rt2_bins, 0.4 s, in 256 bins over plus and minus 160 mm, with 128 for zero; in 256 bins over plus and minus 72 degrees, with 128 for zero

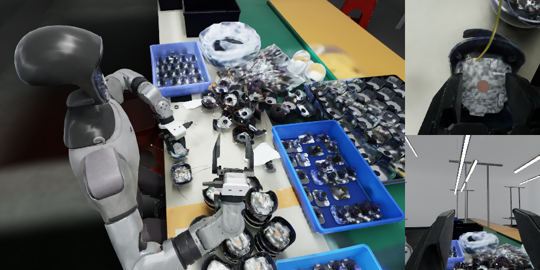R 269 -136 308, 32 77 55, 92 -38 0, 56. L 179 77 40, 13 -49 -86, -97 -26 0, 37. Camera 105 -407 697, 21 61 -77, 94 -33 0

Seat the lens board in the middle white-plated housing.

0 128 128 128 128 128 128 75 128 128 128 128 128 128 172
